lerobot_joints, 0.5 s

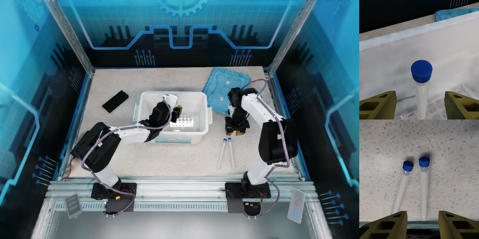R joints 10 98 72 -77 -2 10, 247 -254 98, -21 1 -98, 0 -100 -1, 27. L joints -40 97 47 25 -14 -6, 385 32 139, 83 -38 -40, -42 -91 -2, 43. Camera -165 2 959, 50 0 -87, 0 -100 0
{"right_j1.pos": 9.9, "right_j2.pos": 97.9, "right_j3.pos": 72.4, "right_j4.pos": -76.6, "right_j5.pos": -2.5, "right_j6.pos": 10.1, "right_grip.pos": 29, "left_j1.pos": -40.2, "left_j2.pos": 96.6, "left_j3.pos": 46.9, "left_j4.pos": 25.4, "left_j5.pos": -14.3, "left_j6.pos": -5.7, "left_grip.pos": 46}

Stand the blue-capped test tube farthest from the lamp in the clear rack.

{"right_j1.pos": 10.0, "right_j2.pos": 98.7, "right_j3.pos": 71.9, "right_j4.pos": -74.9, "right_j5.pos": -2.4, "right_j6.pos": 10.2, "right_grip.pos": 28, "left_j1.pos": -41.4, "left_j2.pos": 83.4, "left_j3.pos": 54.5, "left_j4.pos": 1.1, "left_j5.pos": -14.6, "left_j6.pos": -5.8, "left_grip.pos": 46}
